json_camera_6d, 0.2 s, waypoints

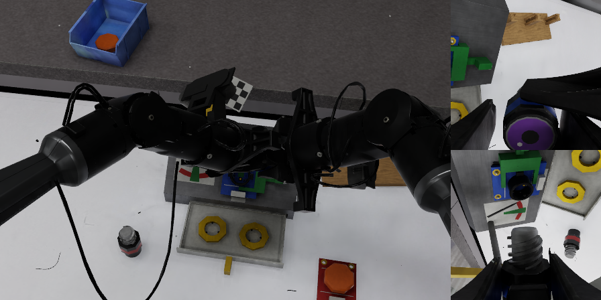R 61 14 679, -55 20 81, -2 97 -26, 34. L 51 13 677, 69 19 70, 72 -16 -67, 50. Camera 758, 0 -58 -81
{"right": {"position": [0.061, 0.014, 0.679], "rotation": [0.837, 0.159, 0.523, -0.024, 0.966, -0.256], "gripper": 0.034}, "left": {"position": [0.051, 0.013, 0.677], "rotation": [0.019, -0.968, 0.251, 0.722, -0.160, -0.673], "gripper": 0.050}}

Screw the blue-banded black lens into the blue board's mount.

{"right": {"position": [0.061, 0.014, 0.679], "rotation": [0.837, 0.159, 0.523, -0.024, 0.966, -0.256], "gripper": 0.000}, "left": {"position": [0.050, 0.013, 0.676], "rotation": [0.024, -0.966, 0.256, 0.728, -0.159, -0.667], "gripper": 0.010}}
